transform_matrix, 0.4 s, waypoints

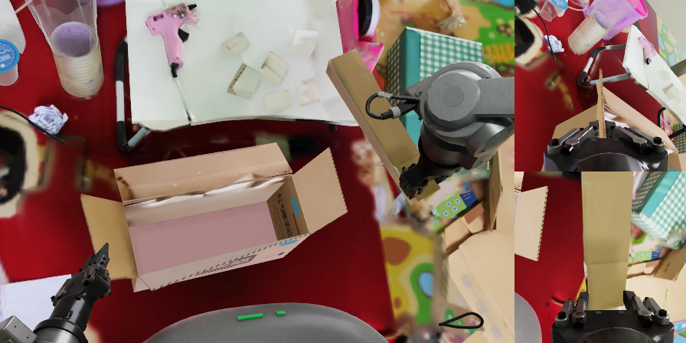R 372 -264 353, -4 -34 -94, 41 -86 30, 45. L 313 255 241, 77 -26 -58, 27 -70 66, 8. Camera 140 201 1079, 33 -23 -91, -8 -97 22
right matrix: 0.912 0.407 -0.043 0.372 0.369 -0.864 -0.342 -0.264 -0.177 0.296 -0.939 0.353; gripper: 0.045
left matrix: 0.576 0.272 0.771 0.313 0.670 -0.697 -0.255 0.255 0.468 0.664 -0.584 0.241; gripper: 0.008

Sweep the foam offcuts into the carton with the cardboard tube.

right matrix: 0.854 0.519 0.033 0.421 0.487 -0.778 -0.397 -0.265 -0.180 0.355 -0.917 0.357; gripper: 0.029
left matrix: 0.567 0.239 0.789 0.325 0.726 -0.597 -0.341 0.243 0.389 0.766 -0.512 0.238; gripper: 0.000
